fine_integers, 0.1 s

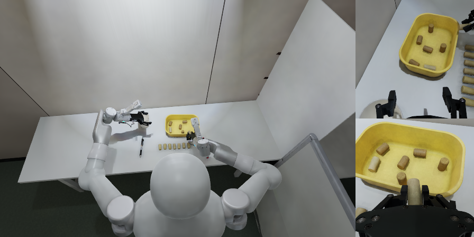R 509 -107 101, 73 20 -66, 24 -97 -3, 19. L 593 169 187, 27 -77 -58, -95 -33 0, 71. Camera -112 7 1248, 55 -3 -84, -6 -100 -1
50851,-10652,10077,-27373,-3132,-12353,1924,59252,16866,18740,19509,-13928,10148,7080

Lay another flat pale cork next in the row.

47276,-12241,6678,-28220,-110,-12528,0,59249,16869,18727,19520,-13929,10144,7080
